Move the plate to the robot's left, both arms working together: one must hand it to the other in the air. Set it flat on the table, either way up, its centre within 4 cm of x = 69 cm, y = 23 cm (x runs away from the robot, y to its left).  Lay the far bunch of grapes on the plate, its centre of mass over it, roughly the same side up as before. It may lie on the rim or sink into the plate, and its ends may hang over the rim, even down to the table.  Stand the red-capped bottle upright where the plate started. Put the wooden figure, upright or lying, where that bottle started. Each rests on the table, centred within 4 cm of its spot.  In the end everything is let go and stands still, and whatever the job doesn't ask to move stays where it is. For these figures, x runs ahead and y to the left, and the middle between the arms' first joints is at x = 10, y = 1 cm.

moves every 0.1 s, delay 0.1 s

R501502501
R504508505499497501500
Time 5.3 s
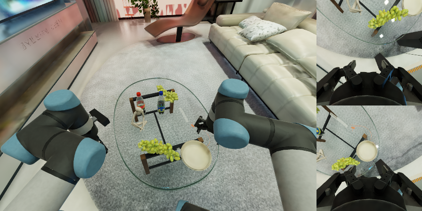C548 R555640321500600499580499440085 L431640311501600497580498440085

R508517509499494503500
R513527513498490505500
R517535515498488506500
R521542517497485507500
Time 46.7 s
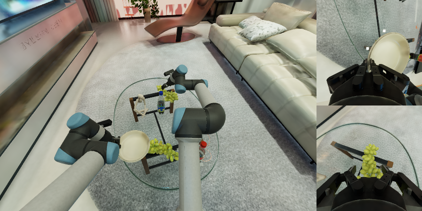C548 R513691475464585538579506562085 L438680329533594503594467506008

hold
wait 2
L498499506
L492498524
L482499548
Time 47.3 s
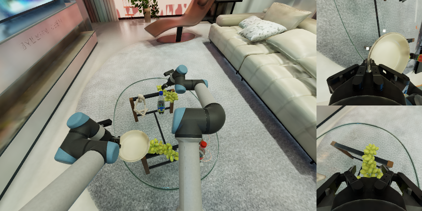C548 R513692475464585538579506562085 L438680331533594503594467506008

L471502568500500501492
L461508577
L454515578
L452521571500500501492
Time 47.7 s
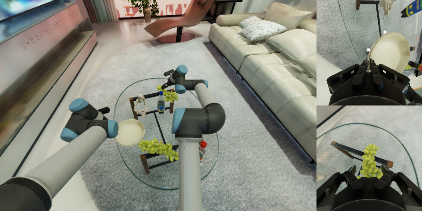C548 R513692475464585538579506562085 L429680351532595504594467506008

L457521556
L470516535
L485508515
L496503504
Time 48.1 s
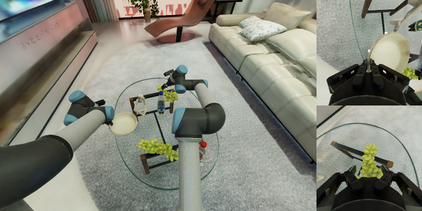C548 R513692475464585538579506562085 L414687373531595504595468506008

hold
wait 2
L500506500
L500511500
L500516500
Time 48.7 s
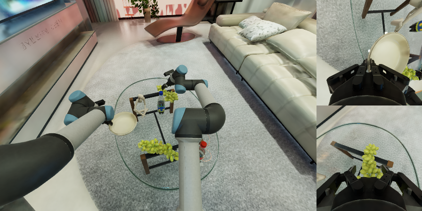C548 R513692475464585538579506562085 L413689374532595504595468506008

L500516499
L500517499
L500516499
L500516499
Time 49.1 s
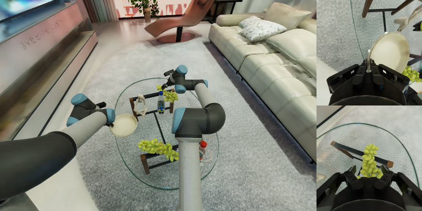C548 R513692475464585538579506562085 L413693374531595504595468506008

L500516499
L500517499
L500517499
L500517499
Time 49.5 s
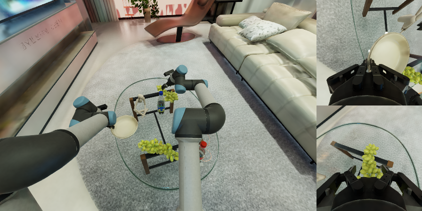C548 R513692475464585538579506562085 L413699375531595504595468506008

L500517499
L500517499
L500517499
L500514499
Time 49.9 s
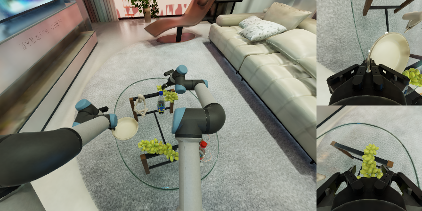C548 R513692475464585538579506562085 L413705375531595504595468506008

L499512499
L499508498
L500507498
L500504499
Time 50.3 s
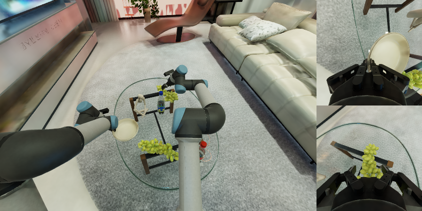C548 R513692475464585538579506562085 L413709375531595504595468506008

L500503499
hold
hold
L501501499501500500520
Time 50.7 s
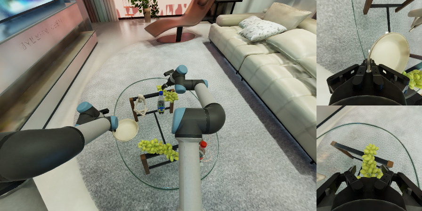C548 R513692475464585538579506562085 L413710374532595504595468506008

L501502500501500500520
L501501500500500500520
L500500500500500500508
L497489499
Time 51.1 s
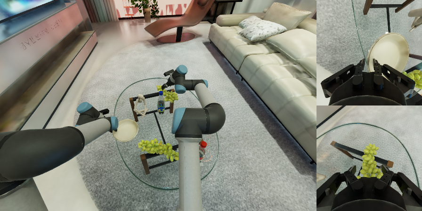C548 R513692475464585538579506562085 L413710374531595504595468506028

L493478499
L484462492500500500540
L477454485500500500540
L469455472500500500540
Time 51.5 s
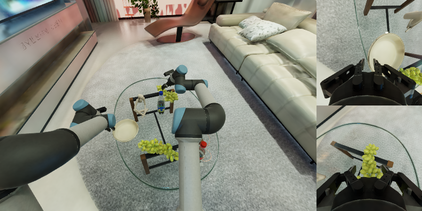C548 R513692475464585538579506562085 L411704373531595504595468506030

L466461464501500500540
L464466458501499500529
L465466458500499500516
L465466458
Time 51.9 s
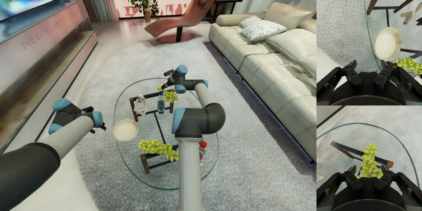C548 R513692475464585538579506562085 L397687359532595504595468506083

L464466457
L464467457
L464467456
L469471462
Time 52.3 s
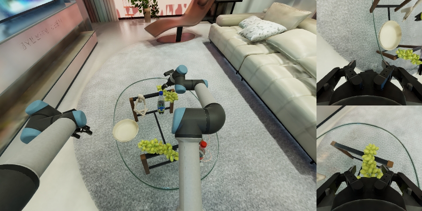C548 R513692475464585538579506562085 L386677346532595504595468507085

L473475468
L484486482
L493493492
L499498500
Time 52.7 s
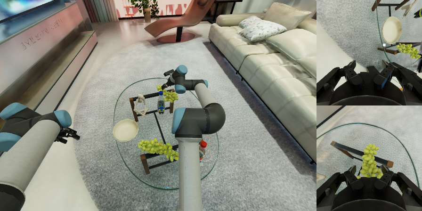C548 R513692475464585538579506562085 L376668334532595504594468507085

L499498500
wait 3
R498505503
R496510505
R495514506501500501500
R495515506
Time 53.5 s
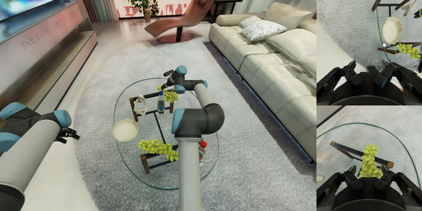C548 R513693476464585538578506562085 L376668334532595504595468507085

R495515507
R494516507500501501500
R494516507
R495517506
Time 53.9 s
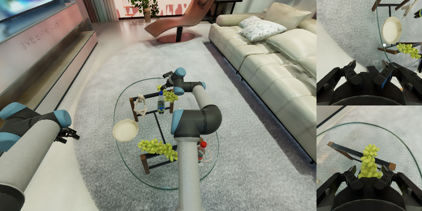C548 R511697478463584539579506562085 L376668334532595504595468507085

R495517506
R495517505
R495517506
R495517505
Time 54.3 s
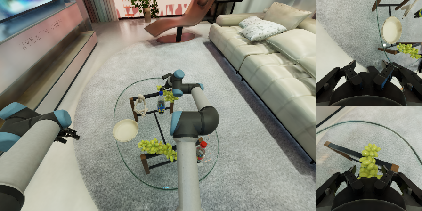C548 R509703480463584540579506561085 L376668334532595504595468507085

R495518505
R495517505
R496515505
R497512504
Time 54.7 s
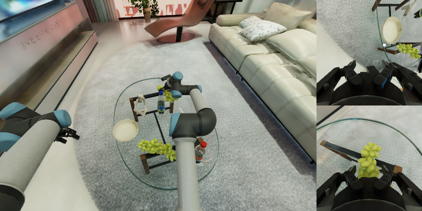C548 R507708482463584540579506561085 L376668334532595504595468507085

R498510502
R498508501
R499506500
R499504500
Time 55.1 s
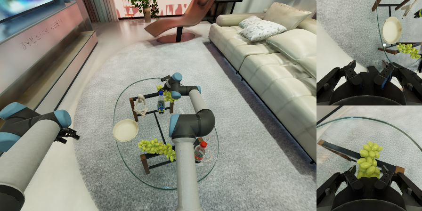C548 R506711483463584540579506561085 L376668334532595504595468507085

R500503500
R500503500
R500503500501500500460
R500501500501500500460
R500499500500500500460
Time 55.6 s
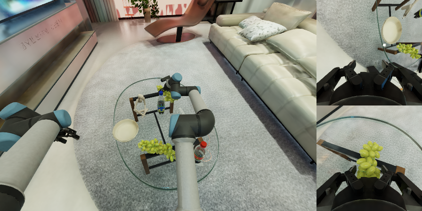C548 R506711483463584540579506561083 L376668334532595504595468507085

R500496501500500500460
R500498500500500500460
R500499500501500500460
R500488500500500500460
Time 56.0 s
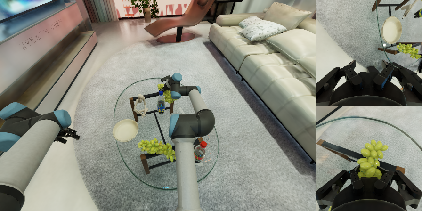C548 R506711483463584540579506561053 L376668334532595504595468507085

R500476500500500500460
R500456500500500500460
R500444500
R500434501
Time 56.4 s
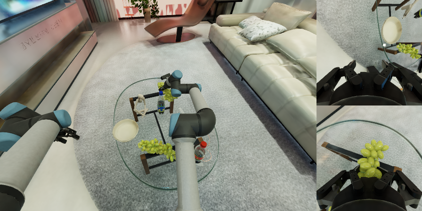C548 R506706483463584539579507561053 L376668334532595504595468507085

R500433501
R503433500
R506433498
R521440491
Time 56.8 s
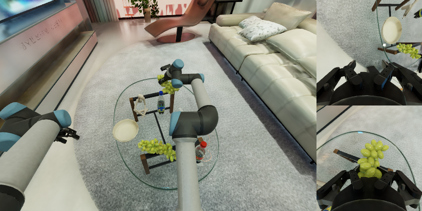C548 R507681482463584539579507561053 L376668334532595504595468507085

R534447485
R544454480
R545456480
R540463482
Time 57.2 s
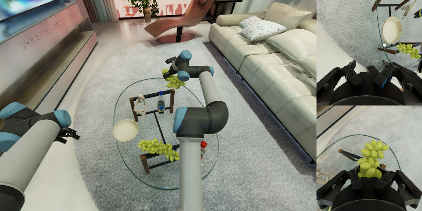C548 R518664477463584539579507561053 L376668334532595504595468507085

R535467484
R519480491
R509488496
R501495500
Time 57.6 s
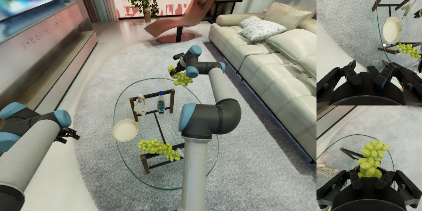C548 R529656472463584539579506561053 L376668334532595504595468507085

R501496500
R501497500
R501497500
R501497500
R501497500
R500498500
hold
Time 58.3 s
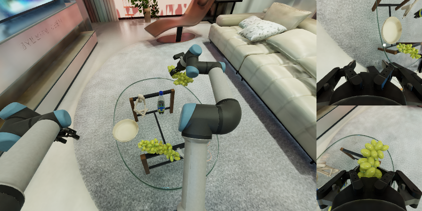C548 R529655472463584540579506561053 L376668334532595504595468507085

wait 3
R490498494500497500490
R461493477500490499490
R421486450499479498490
R386479420499468497490
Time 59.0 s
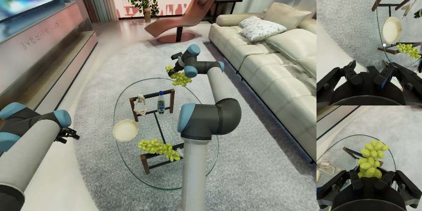C548 R521653467460584537574506567053 L376668334532595504595468507085

R419485441499477498490
R412484423499473499490
R399483395499466499490
R412484407499470499490
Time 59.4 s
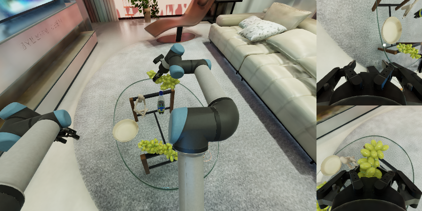C548 R493648447454585524553505585052 L376668334532595504595468507085

R422485399500470500490
R422487379499467501490
R433489394499471501490
R450491401500475501490
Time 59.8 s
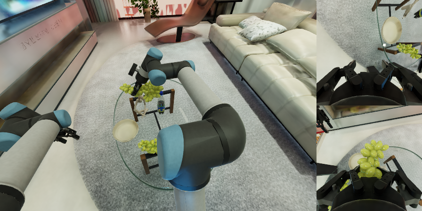C548 R454641398448585498505506600052 L376668334532595504595468507085

R458495399500475502490
R455493382500471503490
R475496426499482502490
R490499467499492501490
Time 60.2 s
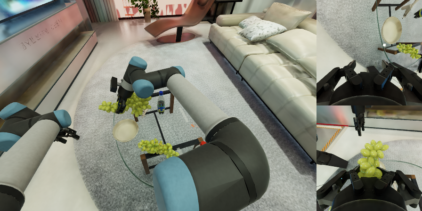C548 R439638362449584482474505596052 L376668334532595504595468507085

R497501492
R499502499
R500502499
R500502499
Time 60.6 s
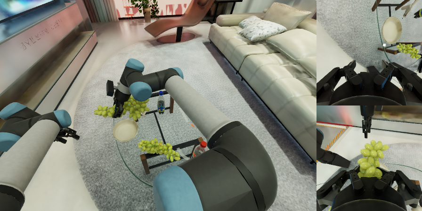C548 R438637357449584479470505595051 L376668334532595504595468507085

R500502500
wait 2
R496513505
R486545518
R474585531
R468618536
R469629529
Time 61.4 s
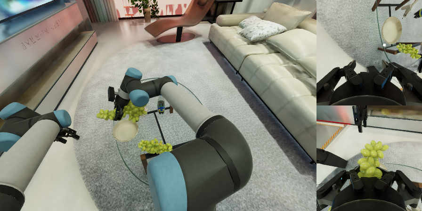C548 R432657365449584479470505595051 L376668334532595504595468507085

R475618518
R484582507
R493539501
R499511499
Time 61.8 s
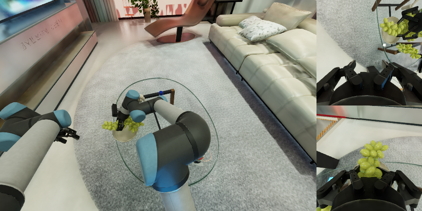C548 R423694371449584479470505595051 L376668334532595504595468507085

R500503499
R500503499
hold
hold
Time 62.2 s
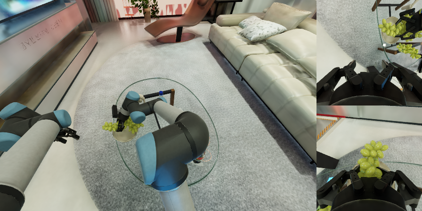C548 R423695371449584479470506595051 L376668334532595504595468507085

R500505500
R500509500
R500512500
R500512500500500499490
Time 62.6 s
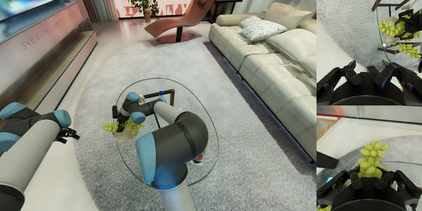C548 R423697371449584479470506595051 L376668334532595504595468507085

R500512501
R500512500
R500510501
R500509500
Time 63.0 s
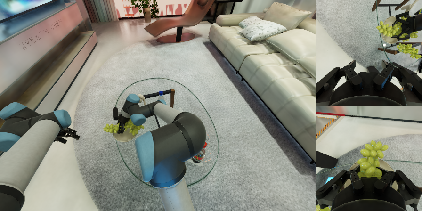C548 R423701371450584479470506595051 L376668334532595504595468507085

R500507501
R500506501
R500503501
hold
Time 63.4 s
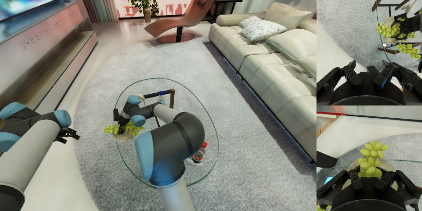C548 R423704371450584479470506595051 L376668334532595504595468507085

hold
hold
R500501500500500500534
R500501500500500500534
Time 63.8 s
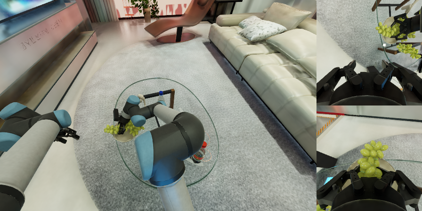C548 R423704371450584479470506595051 L376668334532595504595468507085

R500501500500500500534
R500500500500500500525
R500490500500500500513
R500480500
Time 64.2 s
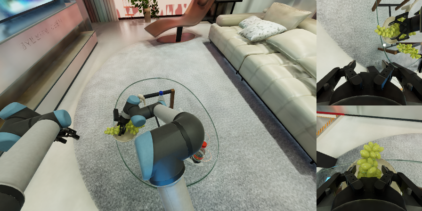C548 R423704371450584479470506595084 L376668334532595504595468507085

R500462501
R499450501
R499440501
R499438501
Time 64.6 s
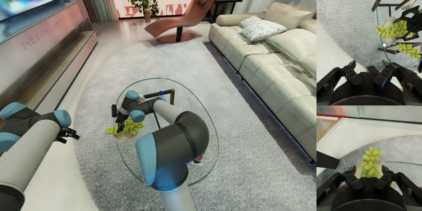C548 R423692371450584478470507595085 L376668334532595504595468507085

R500445500
R500453500
R500472500
R499485500
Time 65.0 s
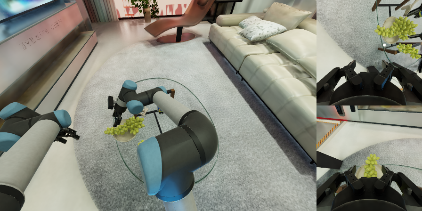C548 R423676371450584478470507595085 L376668334532595504595468507085

R500495500
R500495500
R500495500
R500495500
R500496500
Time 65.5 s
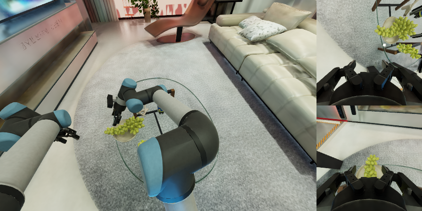C548 R423673371450584479470506595085 L376668334532595504595468507085

R500497500
hold
hold
hold
